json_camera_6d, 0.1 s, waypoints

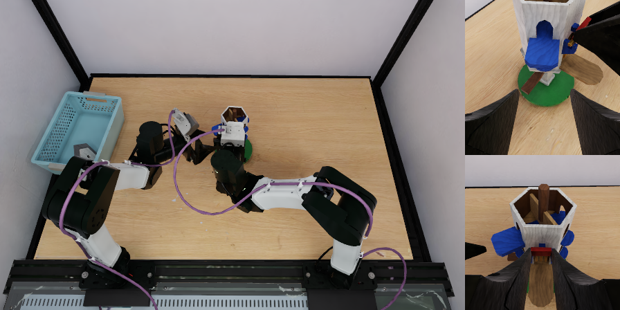R 0 -56 934, 7 -83 55, 100 6 -4, 23. L -76 -45 975, 84 -37 41, 53 73 -43, 60. Camera 963, 1 -50 -87
{"right": {"position": [0.000, -0.056, 0.934], "rotation": [0.004, -0.551, -0.834, 0.997, 0.062, -0.036], "gripper": 0.023}, "left": {"position": [-0.076, -0.045, 0.975], "rotation": [0.137, -0.574, -0.808, 0.532, 0.730, -0.428], "gripper": 0.060}}

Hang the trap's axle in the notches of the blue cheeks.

{"right": {"position": [0.001, -0.058, 0.932], "rotation": [0.010, -0.544, -0.839, 0.997, 0.067, -0.031], "gripper": 0.000}, "left": {"position": [-0.077, -0.045, 0.976], "rotation": [0.140, -0.575, -0.806, 0.533, 0.730, -0.428], "gripper": 0.061}}
